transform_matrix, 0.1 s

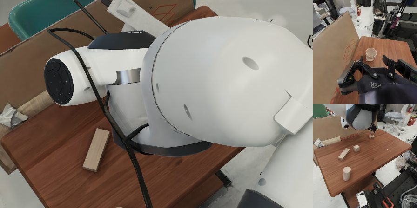R 666 -48 83, 19 -75 -63, -96 -26 1, 76. Camera 259 283 822, 38 -28 -88, -60 -80 0
matrix: 0.177 -0.965 0.195 0.666 -0.608 -0.263 -0.749 -0.048 0.774 0.014 -0.633 0.083; gripper: 0.076

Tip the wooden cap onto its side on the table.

matrix: 0.177 -0.964 0.200 0.673 -0.614 -0.267 -0.743 -0.070 0.769 0.009 -0.639 0.063
